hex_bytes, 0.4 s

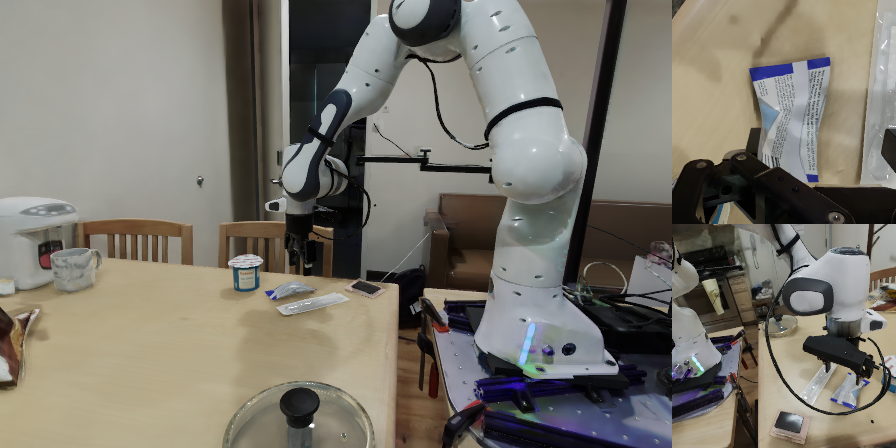R -96 348 905, -1 100 0, 52 0 -85, 88. Camera 420, 0 23 97, 100 -2 0

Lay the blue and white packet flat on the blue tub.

79977F82B800800800000
